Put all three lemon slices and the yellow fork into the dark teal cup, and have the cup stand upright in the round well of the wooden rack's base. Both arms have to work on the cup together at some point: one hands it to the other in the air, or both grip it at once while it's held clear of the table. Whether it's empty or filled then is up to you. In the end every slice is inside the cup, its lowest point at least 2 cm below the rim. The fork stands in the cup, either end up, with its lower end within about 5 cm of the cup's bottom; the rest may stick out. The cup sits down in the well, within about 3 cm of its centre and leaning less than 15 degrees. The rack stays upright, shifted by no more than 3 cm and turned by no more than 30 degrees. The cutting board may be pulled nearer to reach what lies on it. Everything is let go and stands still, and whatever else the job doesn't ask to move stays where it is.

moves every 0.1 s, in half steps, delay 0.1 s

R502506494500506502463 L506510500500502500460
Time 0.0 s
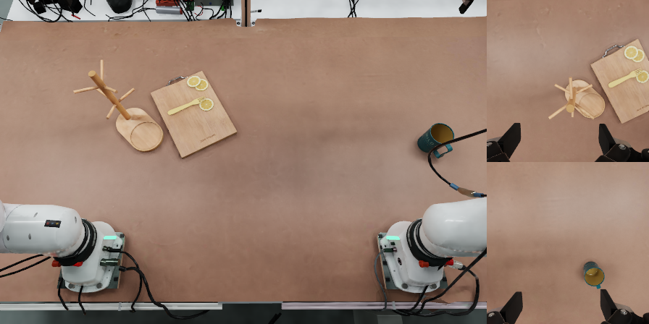C569 R646645410500600494600500500090e635591298 L377639413497600501600503497089e371590296

R506514490500512504463 L512518500500506500460
R512528478498528508464 L526540500500512500460
R518540468498542514480 L538556502500518500463
R520548458500550518494 L548568500502522500479
R522550450500554520500 L552574498502524498487
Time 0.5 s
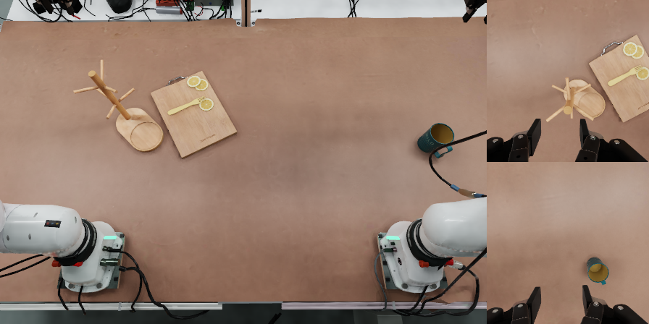C569 R648649408496600492599503487053e635591297 L380644413497600500600503491043e371590296

R520550444500556520500 L552574496502524498500
R516548440500556518500 L550572494502524498500
R512548442502556518500 L550570492502524498500
R510548442502556518500 L552570492502524498500
R510546444502556518500 L552570492502526498500
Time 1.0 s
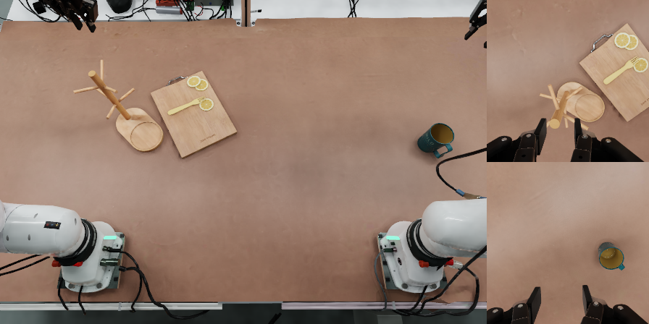C569 R654660401483598493588512455052e636589291 L388659414497600500597503477036e372590296

R512546444502556520500 L552570494502526498500
R512546446502558520500 L552570496502524498500
R512546446500558518500 L552572498502524498500
R512546446500558518500 L554572500500524498500
R512546448500556518500 L554574500500524498500
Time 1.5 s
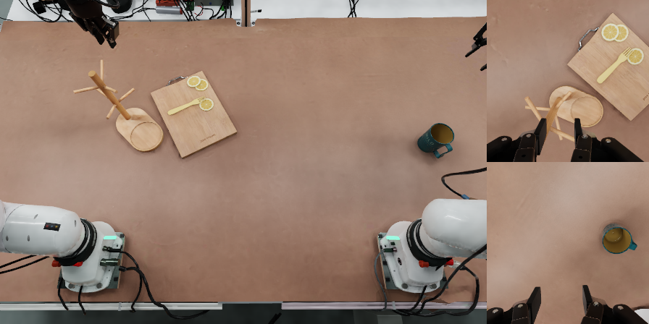C569 R659671392472596499566519427052e636589282 L397673413497600500592503462036e373591296

R512544448502556518500 L552574502500524498500
R512544448502558518500 L552574502502526498500
R512542450502558518500 L552572502502526498500
R512542450502558518500 L552572502502526498500
R512542450502558518500 L552572502502524498500
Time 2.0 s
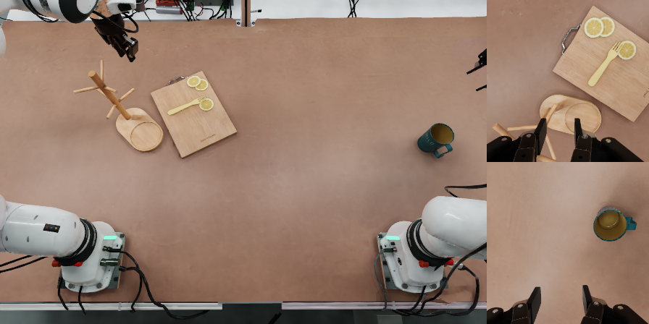C569 R663681384464593508536522409052e636588275 L407687413498600500585501448036e375592300

R512542450502558518500 L550572502502524498500
R512542450502558518500 L550574502502524500500
R512540452502558518500 L548574504502526500500
R512538452502558518500 L548574504502526500500
R512538454502558518500 L548572506502526502500
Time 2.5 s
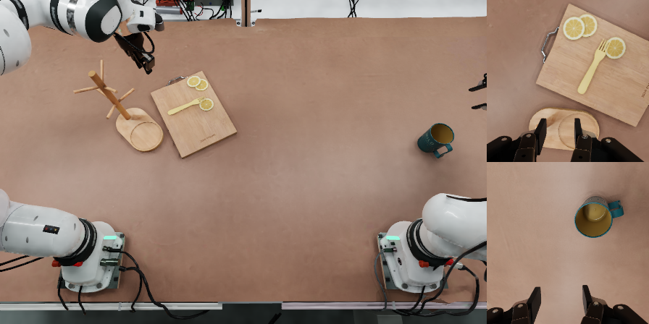C569 R668692376459589520500522402052e634589269 L416701412500600500577500436036e377594306

R514538454502558518500 L546572506502526502500
R514538454500558518500 L546572506502526504500
R514538456500558518500 L546574508504526502500
R516538456502558518500 L546574508504526502500
R516538456502558516500 L546574508504526502500
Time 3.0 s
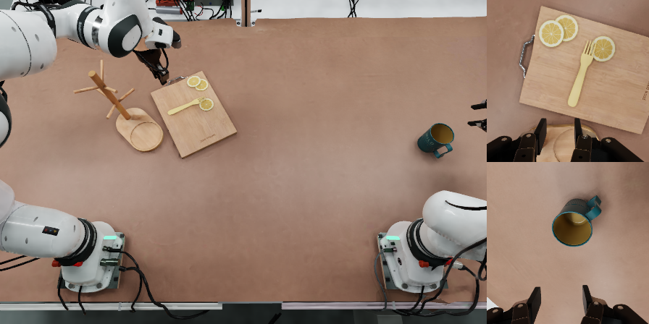C569 R672702368459585532464518408052e632589265 L425715412501600499567499425036e380597314

R516538456502558516500 L546574508502526502500
R516536456502558516500 L548574508502526502500
R516534458502558518500 L548574510504526502500
R518534458502558518500 L548572514504526502500
R518534458502558518500 L548572516504526502500
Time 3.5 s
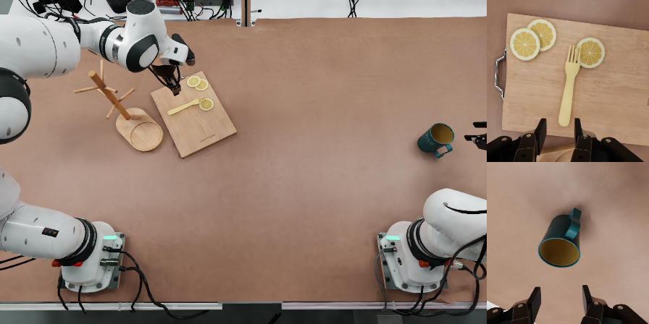C569 R677713360464582544434511426052e631590263 L433730411501600498555498416036e383602321

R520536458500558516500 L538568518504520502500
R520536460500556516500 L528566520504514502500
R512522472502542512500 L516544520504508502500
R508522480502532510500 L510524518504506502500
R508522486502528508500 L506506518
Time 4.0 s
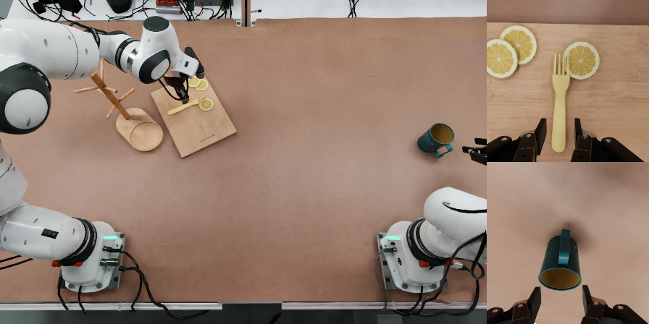C569 R681721353472580553414503449052e631590262 L438742411501600498547498412036e386608328

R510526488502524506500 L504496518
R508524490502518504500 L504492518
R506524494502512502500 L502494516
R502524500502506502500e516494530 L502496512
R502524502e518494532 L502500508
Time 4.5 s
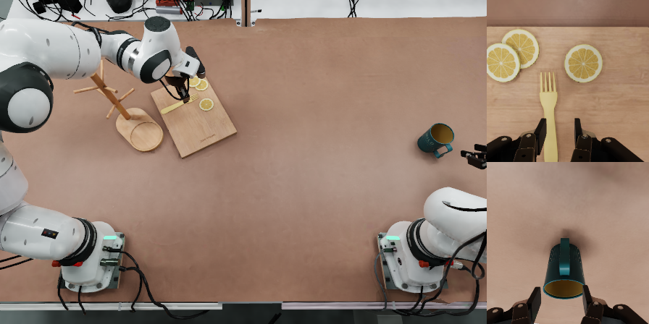C569 R682725350476579556408500460052e632590263 L439742412500600499546499411036e386609329

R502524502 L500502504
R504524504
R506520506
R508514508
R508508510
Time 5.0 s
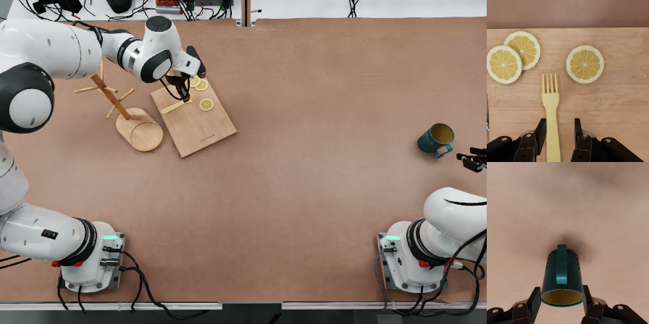C569 R681730349475579557408499461052e635589267 L439742413500600500545500411036e387609329

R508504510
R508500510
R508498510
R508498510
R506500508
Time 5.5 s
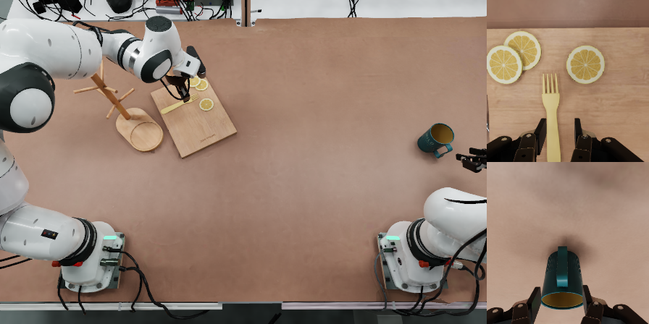C569 R682730349476579557408499461052e636589269 L439742413500600500545500411036e387609329

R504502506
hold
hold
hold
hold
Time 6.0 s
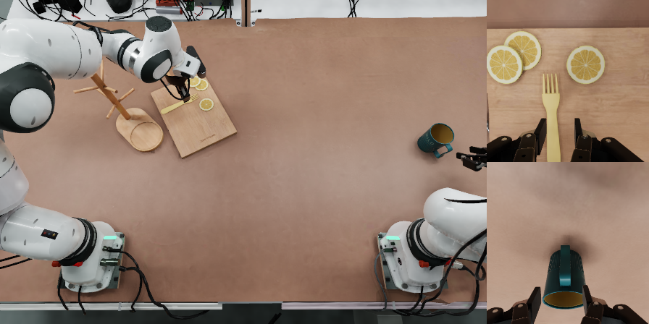C569 R682731351476579557408500461052e637589270 L439742413500600500545500411036e387609329

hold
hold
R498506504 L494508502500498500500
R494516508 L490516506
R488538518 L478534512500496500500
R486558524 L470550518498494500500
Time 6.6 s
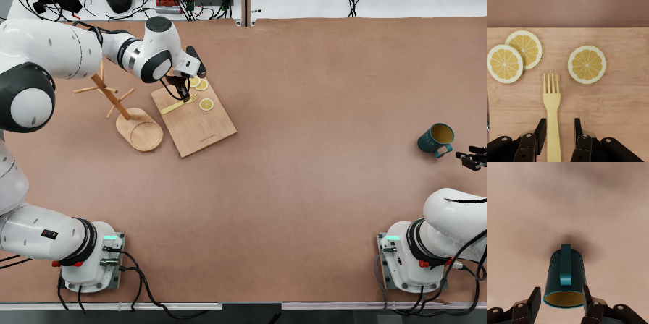C569 R682731352477578558408501462052e638589272 L438743413500600500546500411036e387609330

R484570528 L472558516
R488576530492498500500 L480560514
R492568528492498500500 L490554510
R492560528494498500500 L498546508
R494538522 L500532506
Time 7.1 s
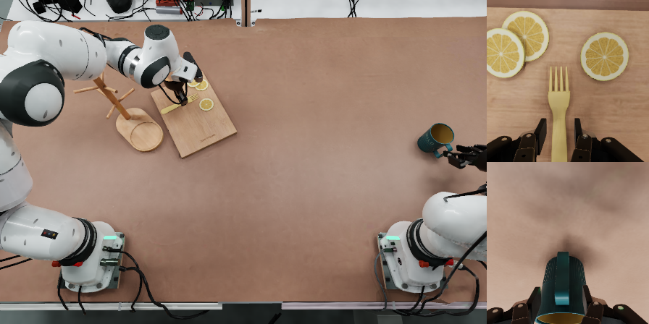C569 R679742357478578558407501463052e645590286 L434753415499600499548500412036e387614334

R494520514 L498522506
R494506510 L498510506
R494496508 L496504506
R492494506 L496502504
R492494504 L496502504
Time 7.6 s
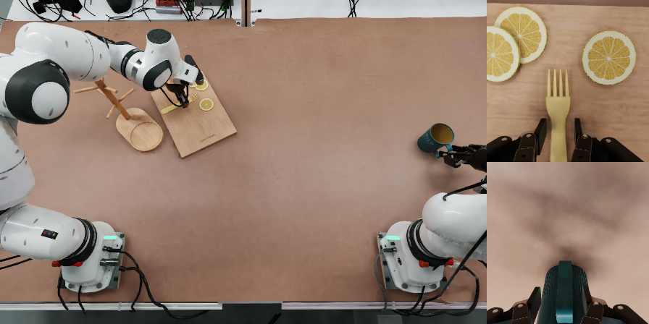C569 R679746359477580556408501462052e647591294 L435756415500600499548500412036e388616336

R494494502502500502460 L496502502502498500464
R496496500502500502460 L498502502502498500464
R500496498502502502460 L498502500500500500465
R500496496500502502464 L498504498500500500476
R500496496500502500479 L498504498500500500476
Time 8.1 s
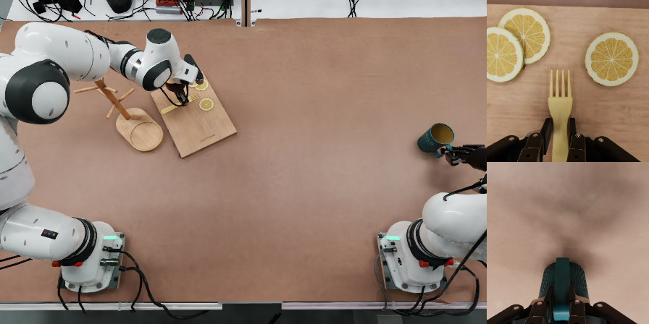C569 R678746359476579557408500461020e647591294 L435756416500600500549500413025e388616337

R498498498500500500482 L498504498500500500476
R496498498500500500482 L498504498
R498498498500500500482 L498504498
R498498498 L498504498
L498504498
L498504498
L498504496
R498476498 L498486496
R498456498 L498468496
R492432510500498502490 L506436494500496500490
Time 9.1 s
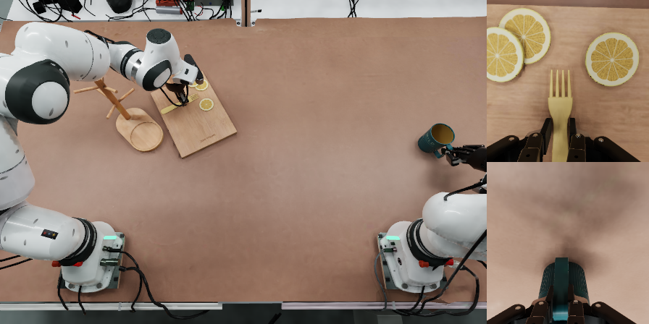C569 R678745359476579557408500462018e647591292 L435756416500600500549500413025e388616336

R486414522502496502490 L514404492500492500490
R472428544502492504490 L534390484500482498490
R460450558502488504490 L552388474500476498490
R452476566500486506490 L568396464498470498490
R446494570496482508490 L576408458498466496490
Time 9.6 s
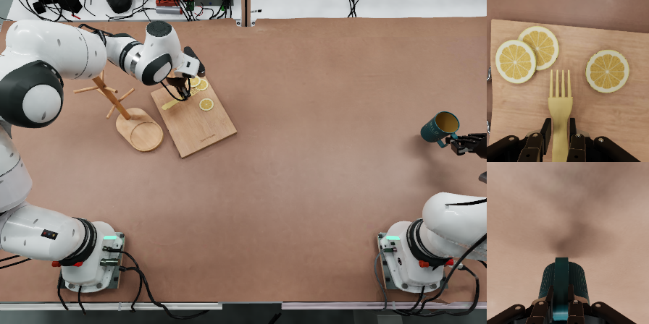C569 R675733365473577558409499459018e641589281 L438747417500600503556503417025e388612333

R446502578496482510490 L578416456496466496490
R450506586496482510490 L576420458496464494490
R454510588494482510490 L574420460496464494490
R456516590494482512490 L572418464496464494490
R456518592494482512490 L572416464496464494490
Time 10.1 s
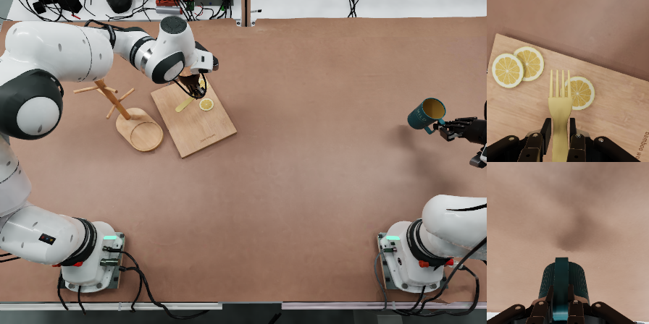C569 R664729377463574556414495450018e640589285 L452738412500600506572504431025e392609327

R456520592494482512490 L572414464496464494490
R454520592494482510490 L574414462496464496490
R454520592494482510490 L574416462496464496490
R452518592494482510490 L574416462496464496490
R452518592494482510490 L572416462496464494490
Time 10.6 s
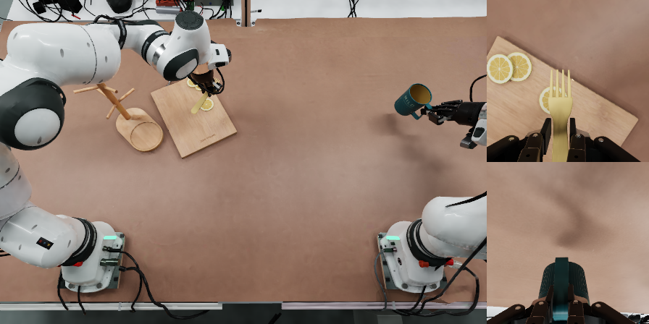C569 R655728392454572552420491441018e642591295 L465728409500600508586504448025e395607323

R450520590494482510490 L570416462496466494490
R452522586494482510490 L566418464496466494490
R464526566494486508490 L550432468494474496490
R472526556492488506490 L544436468494478496490
R478526546492490504490 L540440470494480496490
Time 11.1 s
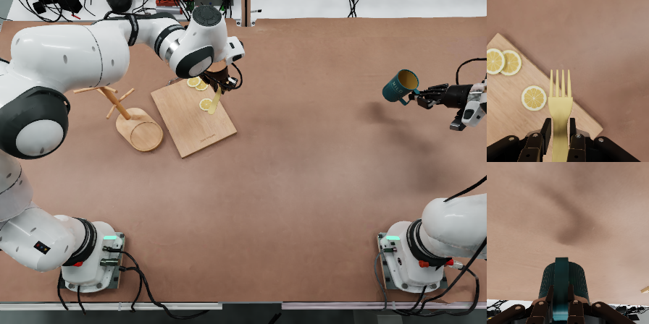C569 R646727405446568549425487435018e642593304 L476720405501599510594503466025e399606320

R478524542494490504490 L538442470494480496490
R478522536494490504490 L536444472494482496490
R482524528494492504490 L532448472494486496490
R488526520492492502490 L526450474492488496490
R492526514492494502490 L524454474492490498490
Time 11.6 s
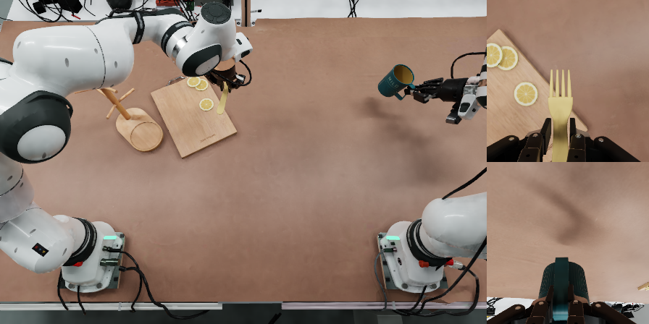C569 R644726410443567547428486433018e642595308 L482716404501599511597502476025e401606319

R492526512492494502490 L522454476492490498490
R492526510492496502490 L524456476492490498490
R494526510492496502490 L526458476494490496490
R496524510494496500490 L522462476494492496490
R498518508 L516466478492496498490
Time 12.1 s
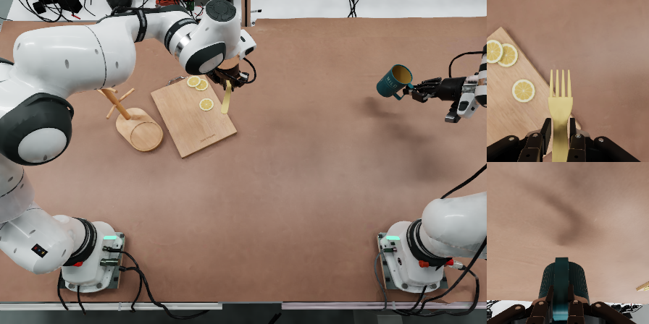C569 R643728411442568545429484432018e643596310 L484713403500599512598502481025e401606318

R500510504 L512468480492498498490
L510470480492498498490
R504496498 L510470482492498498490
R502492496 L510470480492498498490
R500492496 L510472482494498498490
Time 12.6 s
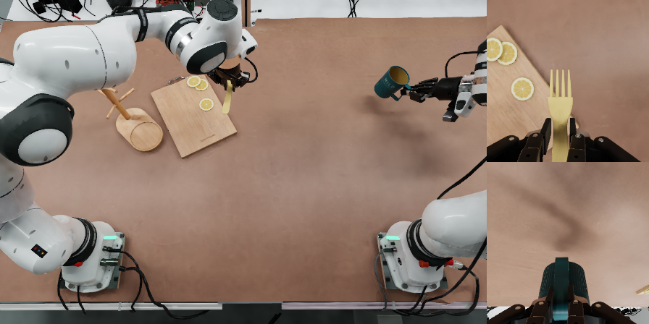C569 R643731412442569543429483431018e643597314 L485712402500599511598502483025e402606318

R498492496 L506480486
R496492496 L500488490
R496492496 L496494494
R498494496 L494498498
R498494496 L494500498
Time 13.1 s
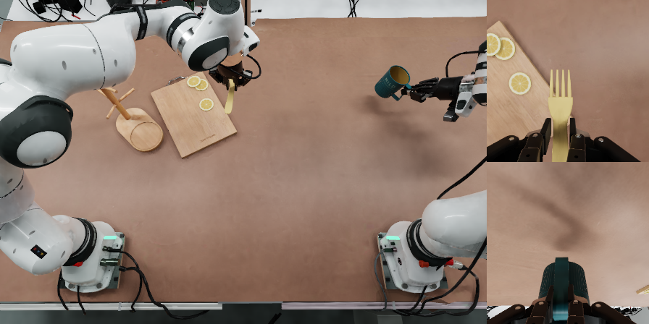C569 R643730412442569543429483431018e643597314 L487709400501600509599501484025e402606317

R498496494 L496502498
R498500494 L496502498
R498502494 L496502496
R498502494 L496502496
L498502498
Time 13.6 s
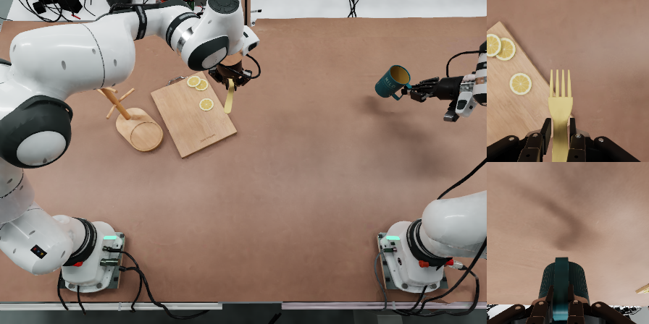C569 R643730412442569544429483431018e643597313 L487709400501600509599501483025e402606317

hold
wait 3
R488500510500498502490e500504508
R454500532498490506490e494512526
R396498562494480512490e484526552
R328500592490468518490e470544584
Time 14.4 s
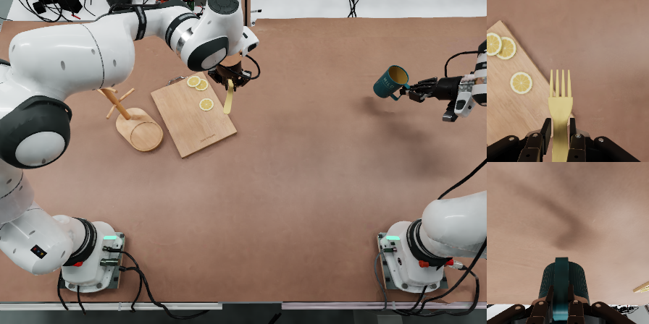C569 R638728412438567541432481429018e641598315 L486709400501600508599501483025e402606317

R260512609484456522490e452566616
R312528590486466516490e462562606
R276544579480458518490e448582622
R234550555474450520490e430600628
R296542542478462518490e444586602
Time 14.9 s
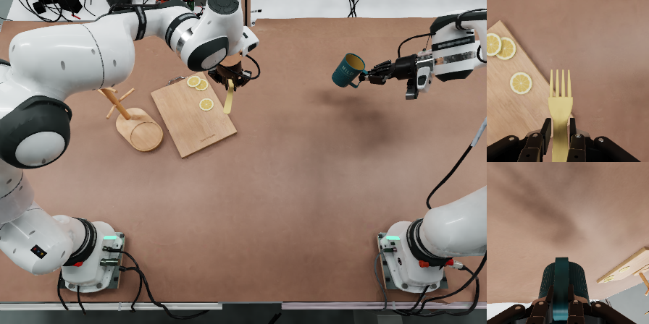C569 R594726424422560516457466417018e632605326 L486709400501600509599501483025e402606317

R248548521474456516490e422602602
R210550481470448516490e402616596
R278542482476458512490e424598576
R252548453472454510490e406612570
R248552419468452510490e396622560
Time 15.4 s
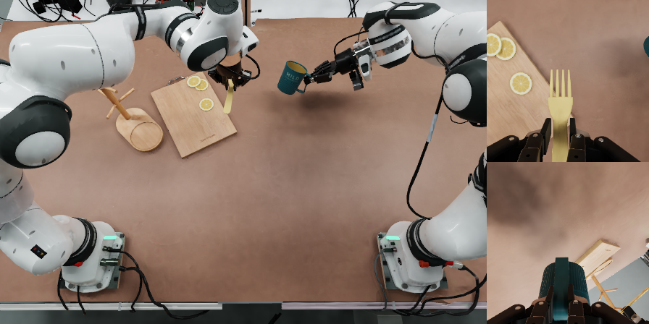C569 R549729420417554485483451415018e618617338 L486709400501600509599501483025e402606317

R240550389464448508490e388632550
R314550422474462504490e416610538
R340552422478466502490e422606530
R380544430480472502490e438596524
R414532448482478504490e456580520
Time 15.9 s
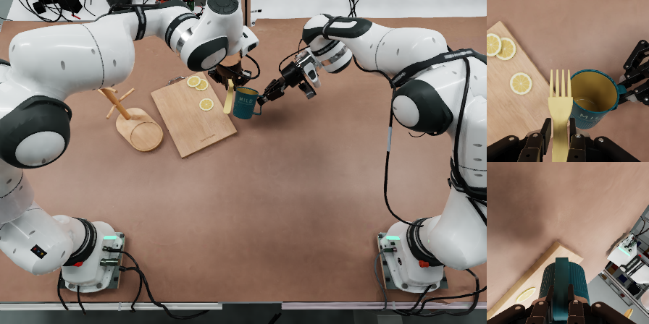C569 R508733399424547454507436424018e601631342 L486709400501600509599501483025e402606317

R448528474490486502490e474562518
R476524498494494502490
R494520510
R500516512
R500516510
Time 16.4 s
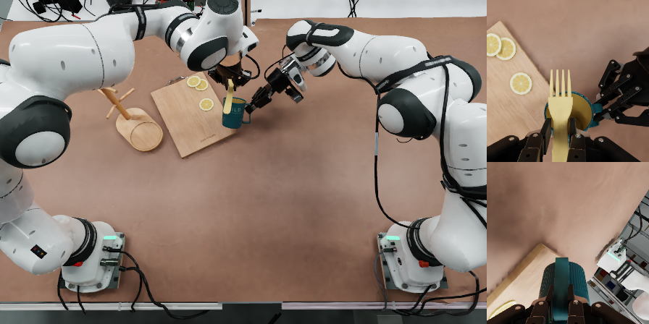C569 R499735393428545447512433427018e596637343 L486709400501600509599501483025e402606317

R500518508
R498518506
R496514504
R494508502
R494500502
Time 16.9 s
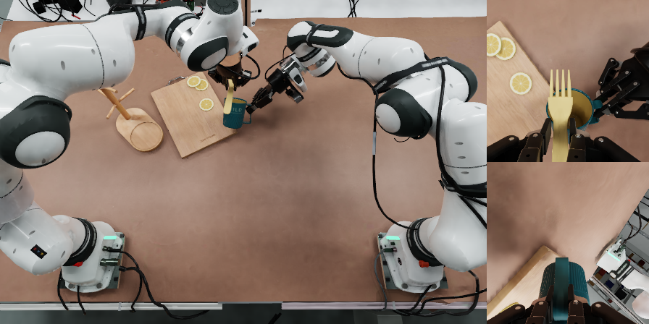C569 R500738394428543446513431428018e596640344 L486709400501600509599501483025e402606317

R496494500
R500492498
R502494498
R504496496
R504496496
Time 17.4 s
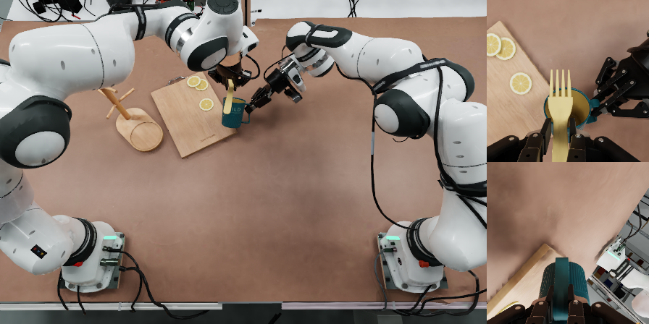C569 R499737395428542446514432428018e596641345 L486709400501600509599501483025e402606317

R504496496
R504496496
R504498496
R504498496
R504498496
R504500496
R502500496
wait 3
